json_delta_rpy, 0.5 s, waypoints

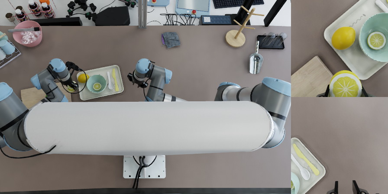R 421 49 171, 7 12 -99, -51 -85 -14, 32. L 428 473 122, 0 0 -100, -46 -89 0, 59. Camera -187 21 1591, 35 -2 -94, -2 -100 1

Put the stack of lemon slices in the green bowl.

{"right": {"position": {"x": 0.6, "y": -0.2, "z": -0.3}, "rotation": {"roll": -0.1, "pitch": -0.1, "yaw": 0.0}, "grip": 0.36}, "left": {"position": {"x": 48.7, "y": -147.7, "z": -43.5}, "rotation": {"roll": 0.0, "pitch": 0.0, "yaw": 8.3}, "grip": 0.22}}
